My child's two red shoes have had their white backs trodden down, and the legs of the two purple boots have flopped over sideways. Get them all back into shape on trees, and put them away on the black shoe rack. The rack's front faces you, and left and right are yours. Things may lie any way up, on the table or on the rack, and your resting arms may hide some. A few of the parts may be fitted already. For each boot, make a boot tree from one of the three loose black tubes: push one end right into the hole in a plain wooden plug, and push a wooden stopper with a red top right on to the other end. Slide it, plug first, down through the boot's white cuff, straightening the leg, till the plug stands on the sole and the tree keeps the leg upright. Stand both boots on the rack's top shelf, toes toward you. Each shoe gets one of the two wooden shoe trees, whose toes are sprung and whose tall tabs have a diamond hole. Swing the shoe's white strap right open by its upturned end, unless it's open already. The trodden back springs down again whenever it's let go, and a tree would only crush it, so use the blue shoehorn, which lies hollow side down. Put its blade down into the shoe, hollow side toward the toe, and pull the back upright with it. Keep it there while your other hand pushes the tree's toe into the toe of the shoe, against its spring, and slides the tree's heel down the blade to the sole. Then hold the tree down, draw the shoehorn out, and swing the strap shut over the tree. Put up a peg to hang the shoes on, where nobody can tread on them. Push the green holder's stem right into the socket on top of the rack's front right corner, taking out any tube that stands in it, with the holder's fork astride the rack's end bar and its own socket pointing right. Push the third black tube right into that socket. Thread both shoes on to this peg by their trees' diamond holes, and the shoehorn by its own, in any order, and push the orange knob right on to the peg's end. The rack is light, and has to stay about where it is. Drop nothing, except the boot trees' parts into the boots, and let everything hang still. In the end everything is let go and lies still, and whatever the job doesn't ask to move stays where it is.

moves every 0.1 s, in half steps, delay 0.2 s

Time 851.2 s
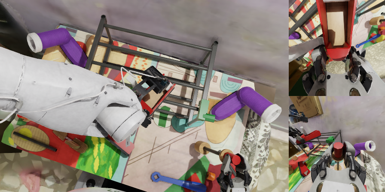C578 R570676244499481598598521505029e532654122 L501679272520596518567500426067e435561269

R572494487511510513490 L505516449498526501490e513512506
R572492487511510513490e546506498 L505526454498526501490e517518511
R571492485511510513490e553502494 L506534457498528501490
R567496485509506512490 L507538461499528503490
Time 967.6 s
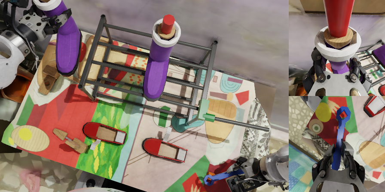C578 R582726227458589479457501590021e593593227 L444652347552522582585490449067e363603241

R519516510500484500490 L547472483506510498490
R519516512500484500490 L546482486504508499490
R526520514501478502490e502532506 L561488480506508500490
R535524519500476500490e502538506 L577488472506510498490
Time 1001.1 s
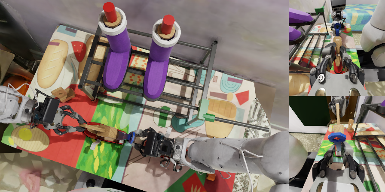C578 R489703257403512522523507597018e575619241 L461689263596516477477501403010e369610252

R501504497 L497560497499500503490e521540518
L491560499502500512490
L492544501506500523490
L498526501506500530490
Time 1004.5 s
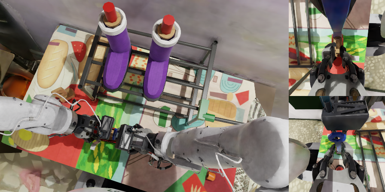C578 R481698258414547518524507597018e558592245 L470716260560578485476500403010e376611261

R512476498501500504490
R513480495500500506490e527498492 L500504500
R516486496500502506490e527500492
R515490499 L500504500
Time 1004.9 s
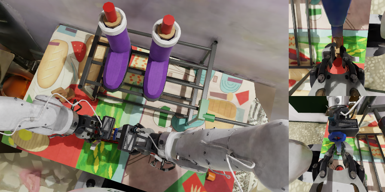C578 R482691257411543518523507597018e561588243 L470716260560578485476500403010e377611261

R511494496501500502490
R512492498501500504490 L500502500
R512494498
R514494497501500502490
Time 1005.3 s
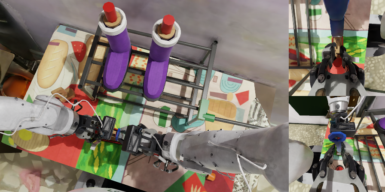C578 R483688257410539519523507597018e564587242 L471716260560578485476500403010e377611261

R509496497
R508502497
R506504498
R506504498
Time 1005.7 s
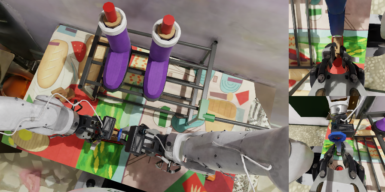C578 R484687257409538519523507597018e565587242 L471716260560578485476500403010e377611261

R506504498
R504504499
hold
hold
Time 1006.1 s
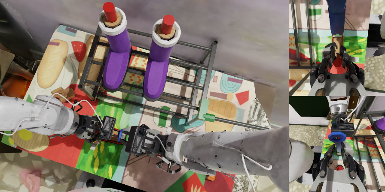C578 R485687257409538519523507597018e565587242 L471716260560578485476500403010e377611261

L500502500501500502518
L500502500501500502518
L502502499500500500514
hold
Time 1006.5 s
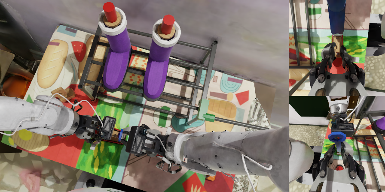C578 R485687257410538519523507597018e565587242 L470717260559579486476500403024e377611261

hold
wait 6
R525484493499502498490 L487482505
R551470488 L475464507
R558464490499502498490 L470460511
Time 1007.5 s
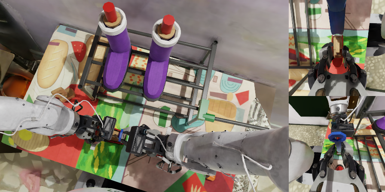C578 R487687256410539519523507597018e567585240 L470716259560579485476500403027e376610260

R562486488499502492490 L474470499501500508505
R567506485498502488490 L475480490500500517505
R568516482498504488490e538486476 L479480482498502518500
R569516484498504488490e542490474 L484490480498502518500
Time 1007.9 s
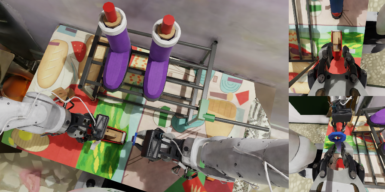C578 R499684253412543519524507597018e571579236 L464710259554583485476498403031e372607255

R569516484496506489490 L489498476499502520500
R569516484498504488490 L491502474499504522500
R568518482497504486490 L491502474497504522500
R569518484497504486490 L491502474497504520500
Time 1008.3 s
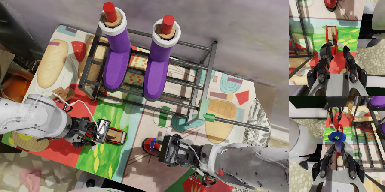C578 R513688249416551520527507596018e577577232 L460710255541590483476493403031e372606256

R569518484498504488490e530492477 L493500475499504520500e518508521
R542508491498502494490e525496480 L493516475499504522500
R513500502 L492532473499502520500
R499496504 L495544485498502511500
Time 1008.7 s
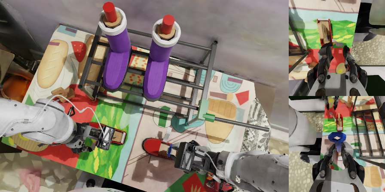C578 R524691245421558520529507595018e580575229 L458711250528594481476488404031e376607261

R499496503 L499550496
R499498503 L502522516503500501500
R499498503 L504492528
L511478543508500499500
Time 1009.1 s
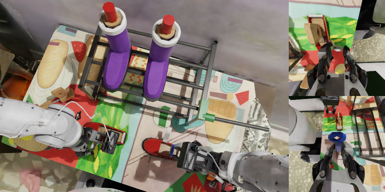C578 R525692245421558520530507595018e581575229 L457719249521596480476485404031e382610266

L511480549512500498500
L511486547511500496500e494500494
L511494549509500497500e496504495
L509502543508500499500
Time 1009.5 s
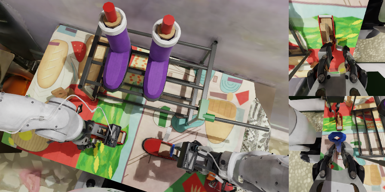C578 R525691246421558520530507595018e581575229 L459715255522596485475490404031e382609267

L508508540508500499500
L508512533508500499500
L507514531508500497500
L508518527
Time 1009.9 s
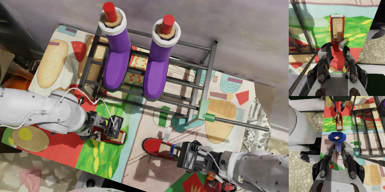C578 R525691246421558520530507595018e581575228 L461716265523597491476497403031e383610267

L506522528504500499500
L506526523
L507528519
L504518511
